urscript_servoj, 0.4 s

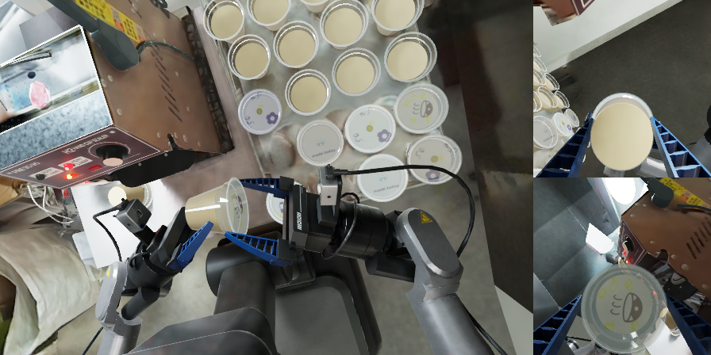R joints 32 -36 9 -104 24 -70 7, 194 -126 278, 50 81 31, 65 -11 -75, 100. L joints 19 15 -32 -106 -49 -52 -24, 200 -84 275, 37 -87 32, -51 10 85, 70. Camera 227 -278 719, 0 21 -98, -30 -93 -20
servoj([0.5516, -0.6266, 0.1529, -1.8125, 0.4273, -1.2296, 0.1247]) # right
rq_move(2) # right
servoj([0.3329, 0.2679, -0.5633, -1.8470, -0.8587, -0.9011, -0.4138]) # left
rq_move(78) # left

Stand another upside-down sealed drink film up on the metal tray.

servoj([0.5500, -0.6270, 0.1553, -1.8086, 0.4267, -1.2305, 0.1221]) # right
rq_move(102) # right
servoj([0.3325, 0.2680, -0.5633, -1.8461, -0.8584, -0.9023, -0.4135]) # left
rq_move(182) # left
